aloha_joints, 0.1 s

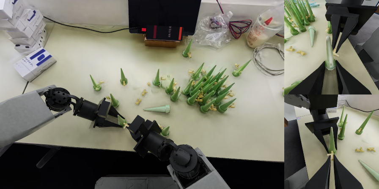R joints 21 -19 24 110 5 -18 27, 373 9 35, 52 71 -48, 80 -60 0, 8. L joints 23 45 -62 -89 18 -8 54, 397 44 15, -21 -84 -51, -97 25 -1, 28. Camera 263 -30 530, 43 -1 -91, -1 -100 0
[0.401, 0.792, -1.080, -1.562, 0.317, -0.133, 0.948, 0.31, 0.375, -0.338, 0.417, 1.915, 0.086, -0.312, 0.465, 0.09]

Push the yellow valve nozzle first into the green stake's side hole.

[0.398, 0.796, -1.081, -1.571, 0.314, -0.126, 0.946, 0.00, 0.376, -0.335, 0.420, 1.910, 0.086, -0.297, 0.463, 0.00]
